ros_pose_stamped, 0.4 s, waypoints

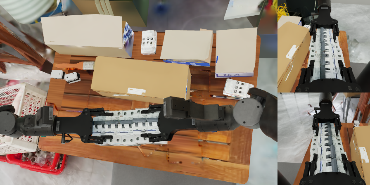R 258 -4 127, -6 96 -27, 100 7 -1, 52. L 249 98 128, 6 -96 -27, -100 -7 2, 52. Camera 157 -198 866, 23 28 -93, 7 -96 -27
right_pose: {position: {x: 0.2580, y: -0.0037, z: 0.1267}, orientation: {x: -0.545, y: -0.580, z: -0.413, w: 0.444}}
right_gripper: {position: 0.0517}
left_pose: {position: {x: 0.2488, y: 0.0983, z: 0.1281}, orientation: {x: 0.586, y: -0.538, z: 0.439, w: 0.418}}
left_gripper: {position: 0.0515}

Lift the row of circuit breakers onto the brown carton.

right_pose: {position: {x: 0.2894, y: 0.0042, z: 0.2091}, orientation: {x: -0.543, y: -0.565, z: -0.441, w: 0.437}}
right_gripper: {position: 0.0110}
left_pose: {position: {x: 0.2871, y: 0.0857, z: 0.2088}, orientation: {x: 0.558, y: -0.551, z: 0.446, w: 0.431}}
left_gripper: {position: 0.0105}
